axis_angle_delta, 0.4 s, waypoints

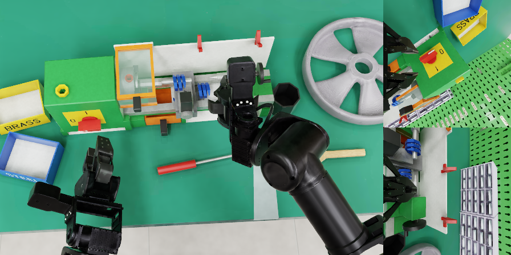R 589 -53 153, 82 7 -57, 7 -100 -2, 0. L 456 232 123, 94 8 -32, 31 -54 78, 39. Camera 139 38 1089, 35 -1 -94, -3 -100 0

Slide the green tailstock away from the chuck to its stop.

right position: 0.4 -4.3 0.0; rotation: -0.93 -0.27 -0.24 1.1
left position: 0.8 -7.0 3.4; rotation: 0.96 0.03 -0.28 38.1; gripper: 4.0
